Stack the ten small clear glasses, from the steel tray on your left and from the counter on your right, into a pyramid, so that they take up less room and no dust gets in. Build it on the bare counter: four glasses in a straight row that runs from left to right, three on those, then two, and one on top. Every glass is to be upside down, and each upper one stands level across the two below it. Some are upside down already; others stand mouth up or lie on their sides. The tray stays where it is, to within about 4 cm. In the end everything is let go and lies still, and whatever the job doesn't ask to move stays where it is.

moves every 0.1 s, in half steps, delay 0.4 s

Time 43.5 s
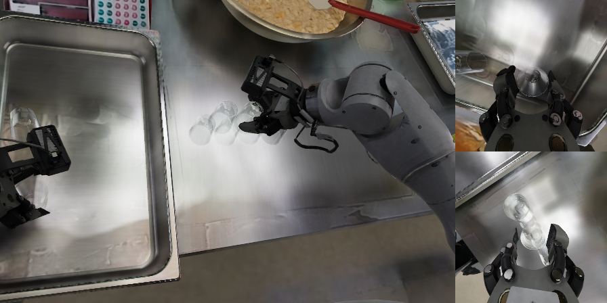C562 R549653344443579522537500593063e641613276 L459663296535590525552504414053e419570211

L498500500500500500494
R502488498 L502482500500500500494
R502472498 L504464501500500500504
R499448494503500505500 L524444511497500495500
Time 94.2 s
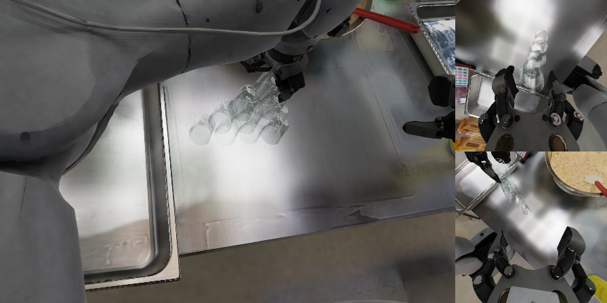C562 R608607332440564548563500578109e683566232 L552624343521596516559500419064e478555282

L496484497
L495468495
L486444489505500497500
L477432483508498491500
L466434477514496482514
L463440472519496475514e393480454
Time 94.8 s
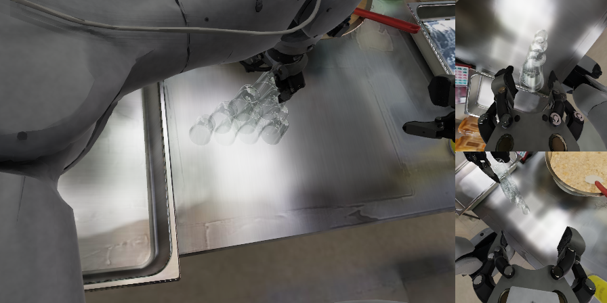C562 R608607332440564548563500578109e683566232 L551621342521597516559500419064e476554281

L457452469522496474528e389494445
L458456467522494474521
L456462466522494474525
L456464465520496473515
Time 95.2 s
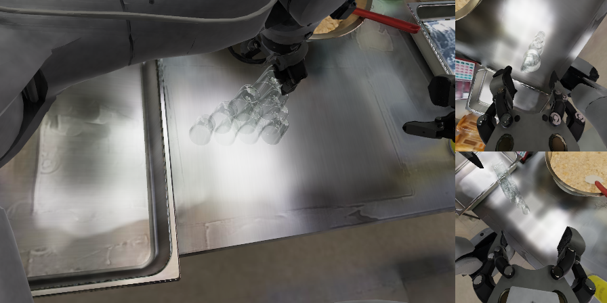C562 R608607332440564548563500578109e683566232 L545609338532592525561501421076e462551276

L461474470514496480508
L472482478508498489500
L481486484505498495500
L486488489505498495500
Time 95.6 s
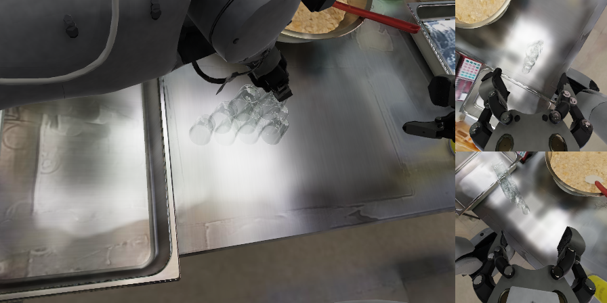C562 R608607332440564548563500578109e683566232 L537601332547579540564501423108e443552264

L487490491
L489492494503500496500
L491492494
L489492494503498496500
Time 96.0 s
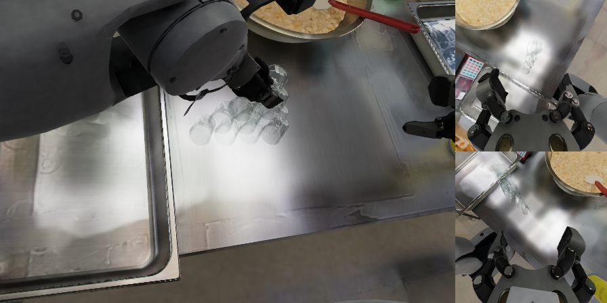C562 R608607332440564548563500578109e683566232 L532598328551574545565501424109e435554256

L489492492e487514485
L493494494503500496500
hold
hold
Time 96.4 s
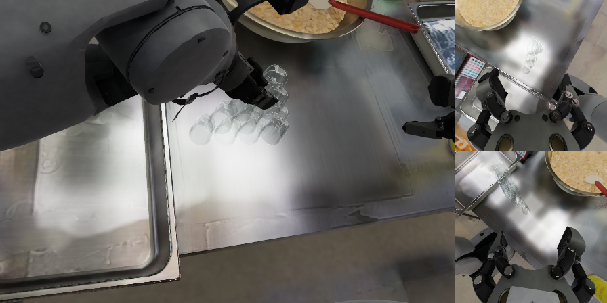C562 R608607332440564548563500578109e683566232 L530597327552572546566500425109e433555253

hold
hold
hold
hold
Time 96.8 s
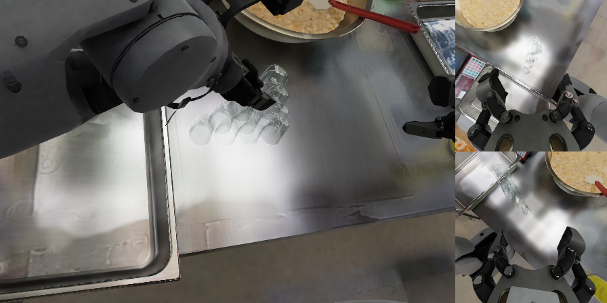C562 R608607332440564548563500578109e683566232 L529596326553571547566500425109e431556251

hold
hold
hold
hold
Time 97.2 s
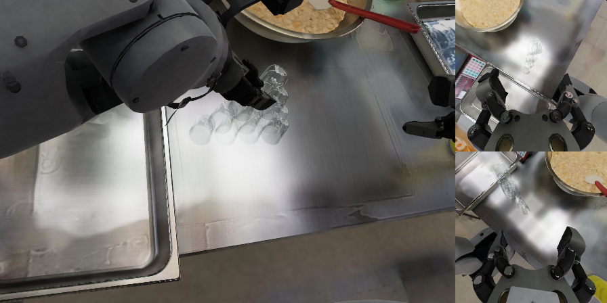C562 R608607332440564548563500578109e683566232 L529596326553571547566500425109e431556251

hold
hold
hold
hold
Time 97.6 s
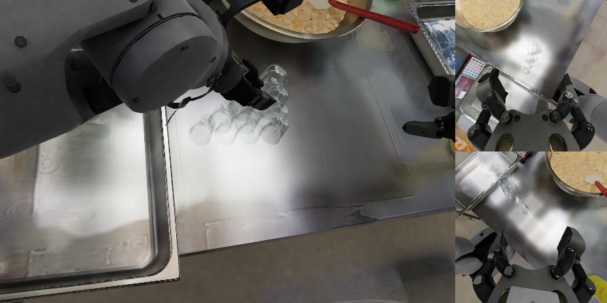C562 R608607332440564548563500578109e683566232 L529596326553571547566500425109e431556251

hold
hold
hold
hold
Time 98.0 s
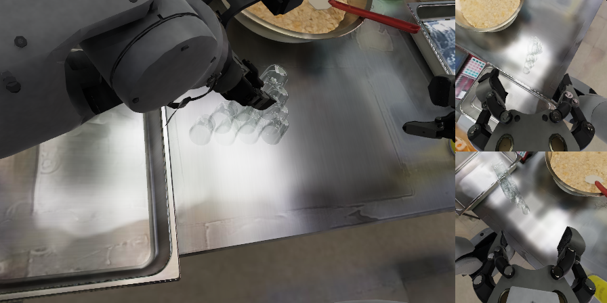C562 R608607332440564548563500578109e683566232 L529596326553570547566500425109e431556251

done
